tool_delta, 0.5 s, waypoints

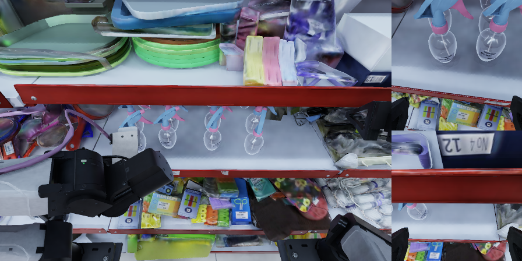R 362 253 275, -5 55 83, 100 4 3, 90. L -153 407 272, -10 57 81, 99 -1 13, 90. Camera 558, 0 74 68, 100 -1 0

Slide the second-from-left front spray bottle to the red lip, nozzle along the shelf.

L496554548507520494500
